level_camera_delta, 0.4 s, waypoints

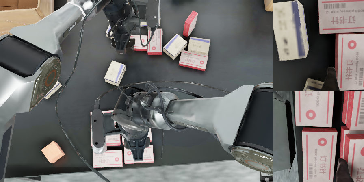R -32 811 159, 0 100 0, -8 0 100, 38. L -47 810 401, 15 99 -3, -7 -2 -100, 56. Camera 853, -4 95 31, 100 4 0

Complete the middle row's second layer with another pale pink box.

R501507500500500500514 L506528501501500500501
